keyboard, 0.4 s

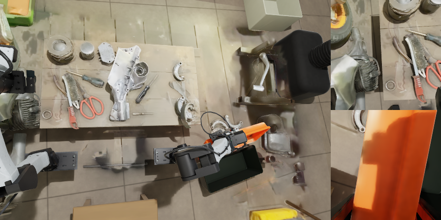R 537 997 59, 37 92 10, 44 -8 -89, 58. L -312 717 233, -3 89 45, 100 2 2, 98. Camera 1278, 24 95 20, 97 -24 0

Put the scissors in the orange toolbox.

R> a11 r24 w26 k4 l1 z29
